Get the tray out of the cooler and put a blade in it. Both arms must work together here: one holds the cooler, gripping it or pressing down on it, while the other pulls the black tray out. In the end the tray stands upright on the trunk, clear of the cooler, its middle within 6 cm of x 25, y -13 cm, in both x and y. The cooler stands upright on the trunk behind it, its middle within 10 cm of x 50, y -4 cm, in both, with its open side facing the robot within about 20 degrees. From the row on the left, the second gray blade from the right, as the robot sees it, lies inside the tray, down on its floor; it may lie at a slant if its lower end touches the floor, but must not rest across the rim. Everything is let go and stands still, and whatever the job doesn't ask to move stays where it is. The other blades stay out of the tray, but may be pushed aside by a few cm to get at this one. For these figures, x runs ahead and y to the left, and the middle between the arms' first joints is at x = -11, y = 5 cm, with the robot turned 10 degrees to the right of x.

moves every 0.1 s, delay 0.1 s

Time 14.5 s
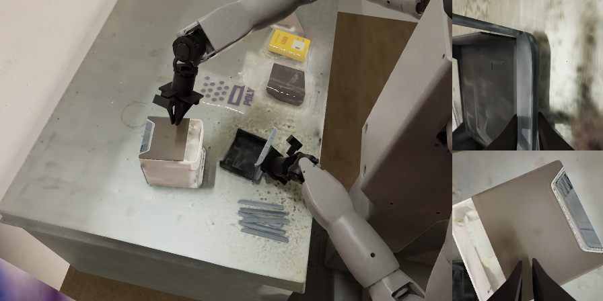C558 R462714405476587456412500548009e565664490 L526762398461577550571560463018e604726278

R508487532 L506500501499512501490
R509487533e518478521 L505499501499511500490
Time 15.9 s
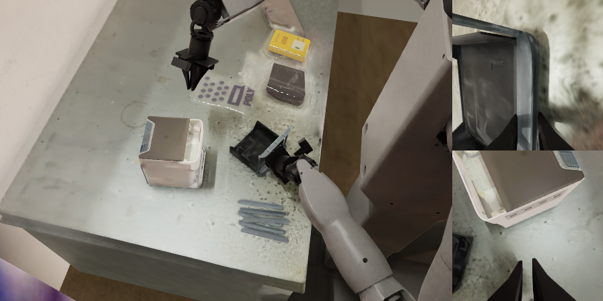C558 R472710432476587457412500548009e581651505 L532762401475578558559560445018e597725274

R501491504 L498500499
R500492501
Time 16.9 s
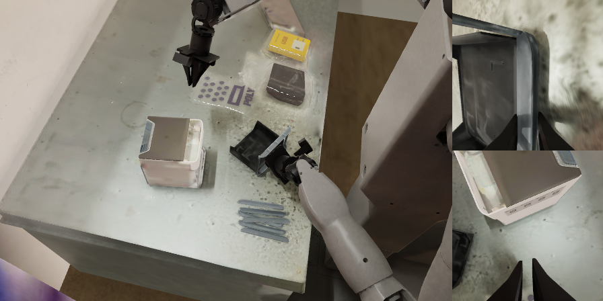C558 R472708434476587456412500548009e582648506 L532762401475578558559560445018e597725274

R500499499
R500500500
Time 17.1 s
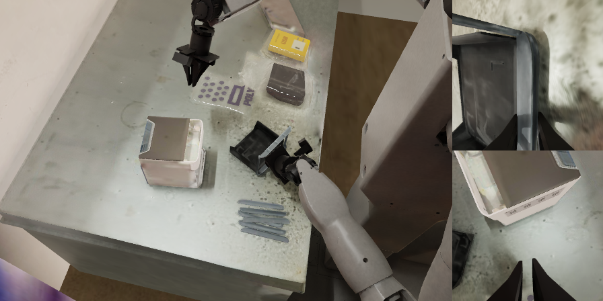C558 R472708434476587456412500548009e582648506 L532762401475578558559560445018e597725274

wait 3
L500499500500500500514
L500498500500500500507
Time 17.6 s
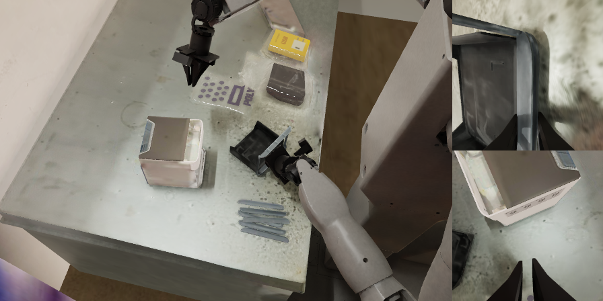C558 R472708433476587456412499548009e582648506 L532762401475578558559560445018e597725274

L501496499500500500506
L502496498
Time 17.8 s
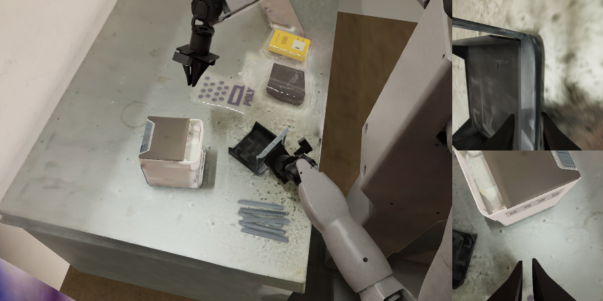C558 R472708433476587456412499548009e582648506 L532762401475578558559560445025e597725274

L505491495
L508486492
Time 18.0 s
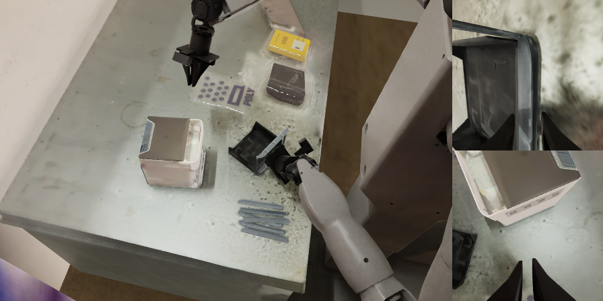C558 R472708433476586456412499548009e582648506 L533762401476578557559559445025e598725274

L510480485500502500500
L510475481499504499500
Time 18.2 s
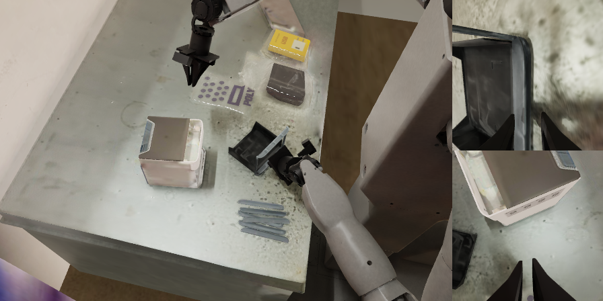C558 R472708433476586456412499548009e582648506 L535760399477579557559558444025e598724271

L502481479495508498500
L493489479493512498500
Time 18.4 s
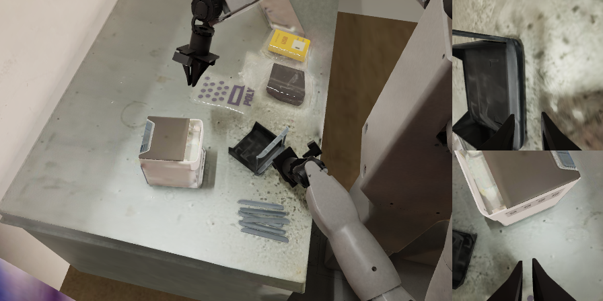C558 R472708433476586456412499548009e582648506 L539756394481581556558555440025e598723268

L486494481493514498500
L478495480492515498500
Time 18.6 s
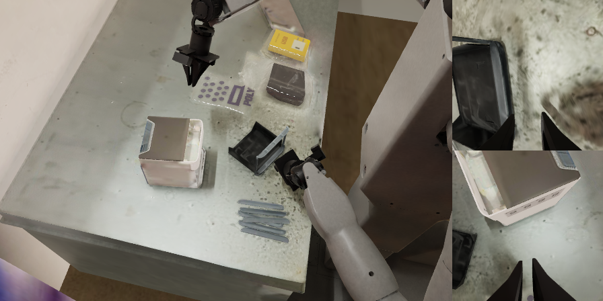C558 R472708433476586456412499548009e582648506 L540756390490585552553549431025e593721265

L479497480491515497500
L480497482492515497500
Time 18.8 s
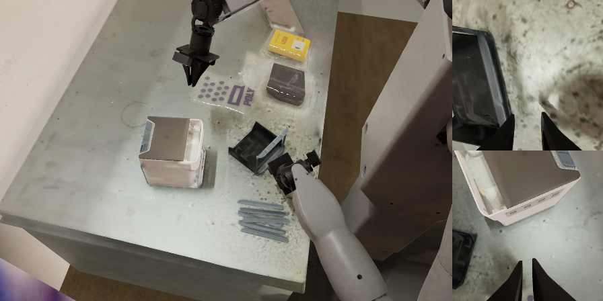C558 R472708433476586456412499548009e582648506 L537756386498588547547543423025e586720263

L481497483492515497500
L482498482492515497500
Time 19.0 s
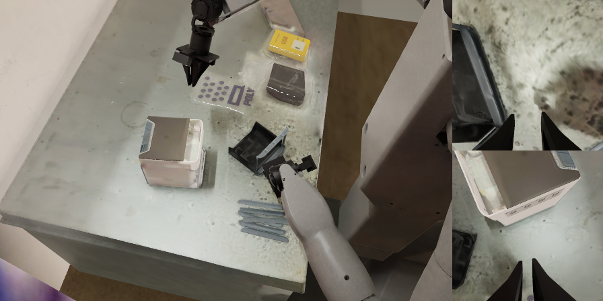C558 R472708433476586456412499548009e582648506 L534756381506591541539536415025e579718263

L481497482492515497500
L483498482492515496500
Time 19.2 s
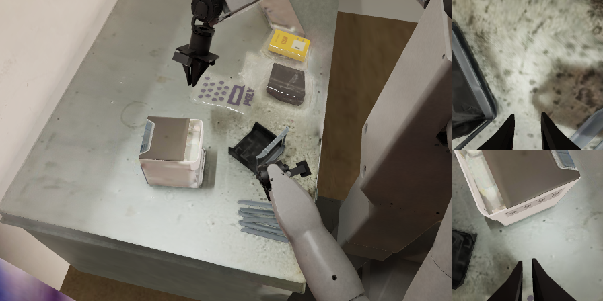C558 R472708433476586456412499548009e582648506 L531756377513593534531529409025e573717263

L482498482492515496500
L481497482492515497500e455480496
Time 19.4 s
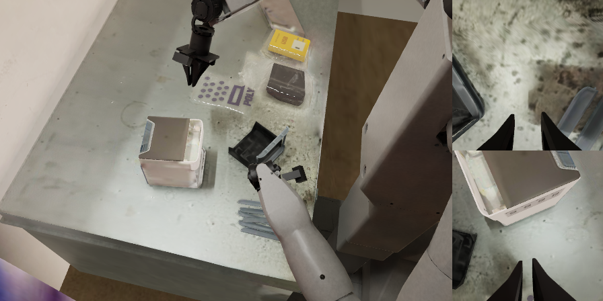C558 R472708433476586456412499548009e582648506 L529757373520595526521521405025e567715263

L482497484492514497500e452476494
L482497482492514497500e454474494
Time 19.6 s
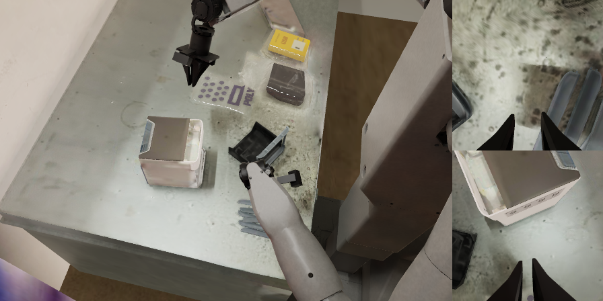C558 R472708433476586456412499548009e582648506 L528758370526595518512515402025e561713263

L480496484493511499500e461477496
L481495489495508500500
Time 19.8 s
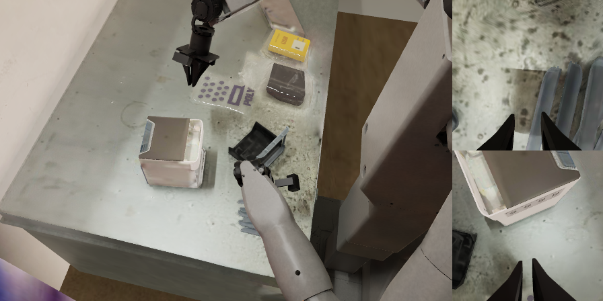C558 R472708433476586456412499548009e582648506 L527758366530595510503509400025e553708262

L486495492497507500500
L491496495498506499500e474481496
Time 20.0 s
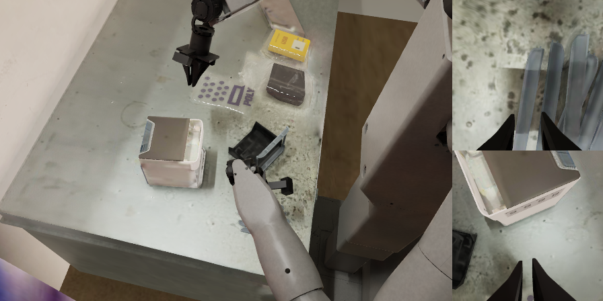C558 R472708433476586456412499548009e582648506 L522757363530595504498505400025e548705261

L496499496498505498500e472478495
L494498495498504499500e473477495
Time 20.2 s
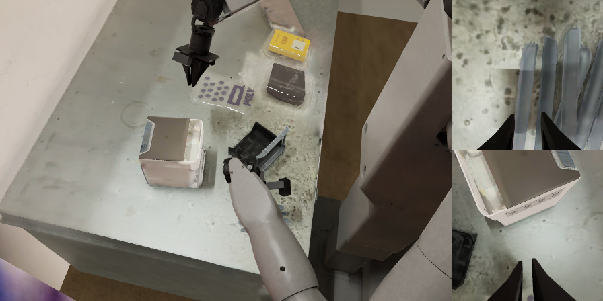C558 R472708433476586456412499548009e582648506 L524758363533594501493503400025e545703261

L482493494498503501500
L483492495498504501500
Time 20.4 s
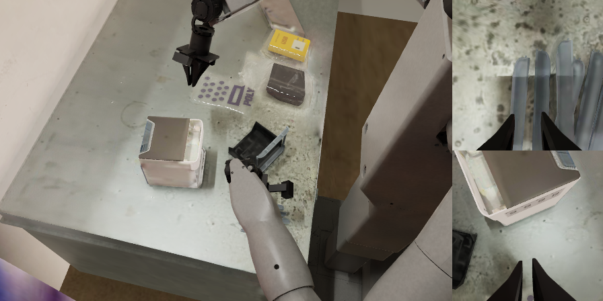C558 R472708433476586456412499548009e582648506 L523759361534594497490501401025e541699261

L494496498499503500500e480482499
L499498502e484484497
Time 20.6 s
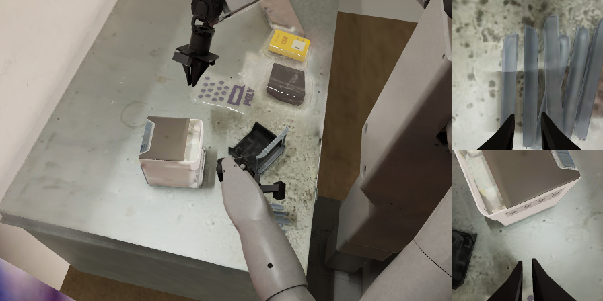C558 R472708433476586456412499548009e582648506 L519757359533594495488499401025e537697261

L499497501
L492493501
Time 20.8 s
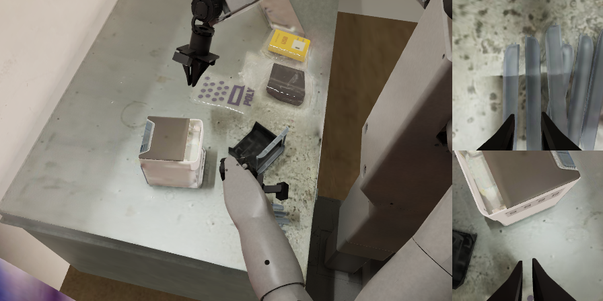C558 R472708433476586456412499548009e582648506 L521759360535594494486499401025e535695260

L498497502
L499497503
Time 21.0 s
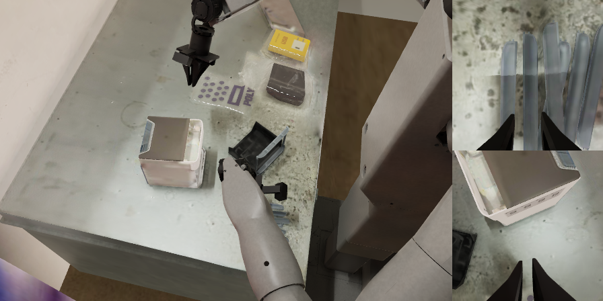C558 R472708433476586456412499548009e582648506 L520758359534594494487499401025e535694260

L499498502
L499498501
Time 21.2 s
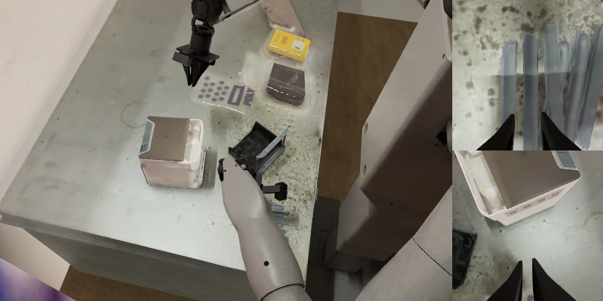C558 R472708433476586456412499548009e582648506 L520758359534594494487499401025e535694260

hold
hold
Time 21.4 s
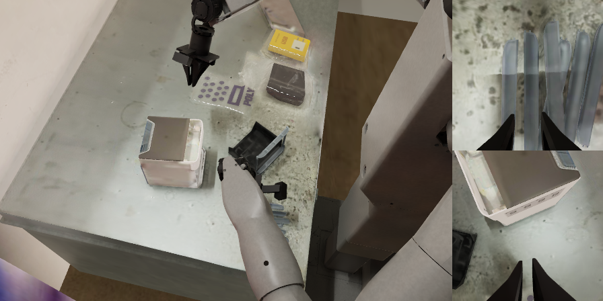C558 R472708433476586456412499548009e582648506 L520758360534594495487499401025e535694260

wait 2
L503504499
L507508498
L508509496e494490495
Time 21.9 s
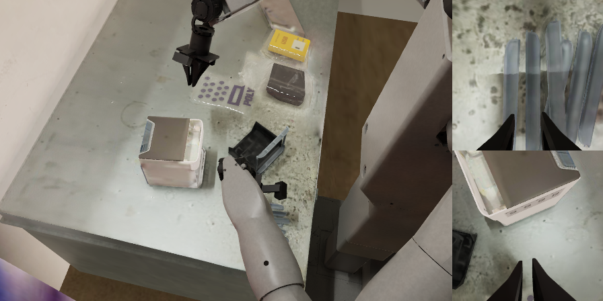C558 R472708433476586456412499548009e582648506 L520758360533594495487500401025e535694260

L508508496500499499500e490487494
L504506494
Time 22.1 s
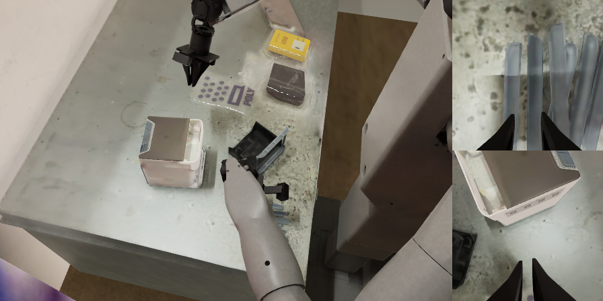C558 R472708433476586456412499548009e582648506 L523761359534594496487500401025e534693259

L496501498
L499503499
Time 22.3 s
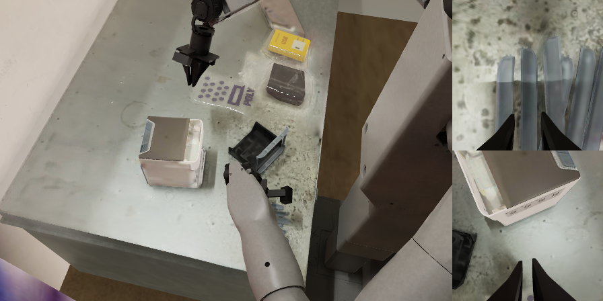C558 R472708433476586456412499548009e582648506 L524762358535594495488500401025e533692258

L505506498e494492498
L505505497e491489498
